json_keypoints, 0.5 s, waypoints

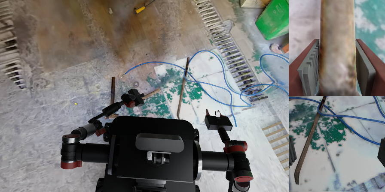R 308 -397 328, 77 1 -64, 0 -100 -2, 70. L 462 83 32, 26 -43 -86, -85 -52 1, 25. Camera 11 49 1519, 30 1 -95, 6 -100 1
{"right": {"points": [215.8, -399.1, 405.5, 307.7, -352.4, 329.3, 307.9, -442.4, 327.6]}, "left": {"points": [431.0, 135.1, 135.9, 442.8, 71.4, 32.4, 481.2, 94.9, 32.1]}}

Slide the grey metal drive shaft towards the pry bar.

{"right": {"points": [215.6, -398.9, 405.8, 307.5, -352.2, 329.7, 307.8, -442.1, 328.0]}, "left": {"points": [431.8, 118.3, 136.4, 455.2, 60.5, 33.4, 472.2, 71.0, 33.3]}}
